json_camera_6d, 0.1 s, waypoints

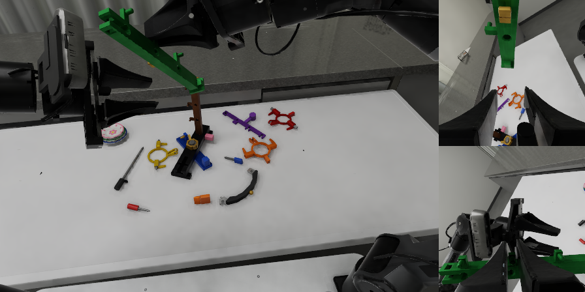R -69 -130 334, -92 18 35, 37 13 92, 7. L -107 -73 419, 88 -6 47, 17 96 -20, 31. Camera 582, -4 -72 -70
{"right": {"position": [-0.069, -0.130, 0.334], "rotation": [-0.123, -0.973, 0.193, 0.374, 0.135, 0.918], "gripper": 0.007}, "left": {"position": [-0.107, -0.073, 0.419], "rotation": [0.442, -0.261, -0.859, 0.171, 0.964, -0.204], "gripper": 0.031}}

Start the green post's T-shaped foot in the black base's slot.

{"right": {"position": [-0.080, -0.122, 0.349], "rotation": [-0.156, -0.963, 0.220, 0.391, 0.144, 0.909], "gripper": 0.000}, "left": {"position": [-0.097, -0.077, 0.407], "rotation": [0.363, -0.272, -0.891, 0.166, 0.960, -0.226], "gripper": 0.032}}
